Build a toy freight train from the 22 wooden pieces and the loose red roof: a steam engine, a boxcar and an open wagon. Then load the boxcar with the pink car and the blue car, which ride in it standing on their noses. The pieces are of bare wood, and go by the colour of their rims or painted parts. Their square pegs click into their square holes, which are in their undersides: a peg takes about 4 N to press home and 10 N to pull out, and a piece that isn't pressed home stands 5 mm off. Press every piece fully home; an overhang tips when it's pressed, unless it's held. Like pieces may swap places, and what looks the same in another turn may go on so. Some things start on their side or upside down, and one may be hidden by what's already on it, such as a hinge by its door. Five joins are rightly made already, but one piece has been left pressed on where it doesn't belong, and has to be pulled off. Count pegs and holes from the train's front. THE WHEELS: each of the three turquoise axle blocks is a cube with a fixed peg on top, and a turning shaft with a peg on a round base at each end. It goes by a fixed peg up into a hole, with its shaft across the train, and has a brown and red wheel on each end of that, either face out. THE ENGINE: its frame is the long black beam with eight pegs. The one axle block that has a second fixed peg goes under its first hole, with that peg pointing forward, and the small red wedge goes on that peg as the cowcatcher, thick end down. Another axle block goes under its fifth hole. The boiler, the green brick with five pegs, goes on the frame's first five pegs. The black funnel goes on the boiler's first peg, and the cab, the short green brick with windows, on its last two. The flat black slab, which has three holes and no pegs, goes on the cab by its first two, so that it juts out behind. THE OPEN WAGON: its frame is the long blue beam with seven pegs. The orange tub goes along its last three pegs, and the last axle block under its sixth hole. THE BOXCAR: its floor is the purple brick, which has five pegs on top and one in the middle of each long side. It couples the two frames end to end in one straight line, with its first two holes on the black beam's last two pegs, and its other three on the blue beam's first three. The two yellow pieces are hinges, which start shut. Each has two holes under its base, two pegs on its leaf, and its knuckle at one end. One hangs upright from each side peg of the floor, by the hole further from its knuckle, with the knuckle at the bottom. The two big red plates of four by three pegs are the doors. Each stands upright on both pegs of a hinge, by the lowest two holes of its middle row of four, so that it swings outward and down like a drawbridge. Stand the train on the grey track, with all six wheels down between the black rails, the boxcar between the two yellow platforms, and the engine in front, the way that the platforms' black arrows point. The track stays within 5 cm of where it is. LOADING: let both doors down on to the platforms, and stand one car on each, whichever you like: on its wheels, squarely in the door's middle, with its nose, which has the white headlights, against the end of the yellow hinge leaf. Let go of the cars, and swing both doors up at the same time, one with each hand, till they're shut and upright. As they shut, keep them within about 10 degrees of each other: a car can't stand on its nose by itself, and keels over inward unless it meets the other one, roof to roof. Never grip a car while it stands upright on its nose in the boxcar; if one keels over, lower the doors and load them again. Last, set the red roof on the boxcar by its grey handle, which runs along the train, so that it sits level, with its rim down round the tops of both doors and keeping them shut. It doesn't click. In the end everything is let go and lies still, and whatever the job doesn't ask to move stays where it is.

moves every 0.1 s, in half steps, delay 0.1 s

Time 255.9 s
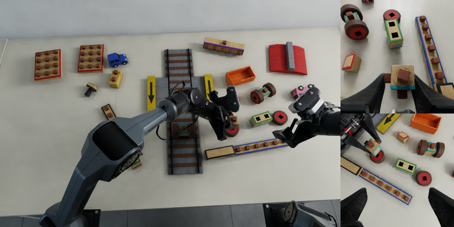C564 R582666324468587537576500565100 L549690336569573504507499400042

L510494498
L510492498
L509490500
L509490500
